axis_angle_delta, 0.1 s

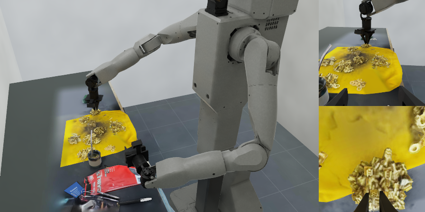R 577 -537 31, 0 0 -100, 88 -48 0, 11. L 547 70 189, -1 -100 0, -100 1 1, 53. Base. Camera 861 1073 1138, -34 -75 -57, -91 42 0

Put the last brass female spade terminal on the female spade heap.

right position: -0.1 0.0 -0.1; gripper: 2.1
left position: 0.0 0.0 0.0; rotation: 0.22 0.97 -0.05 0.1; gripper: 5.2
base: 0.0 0.0 0.0
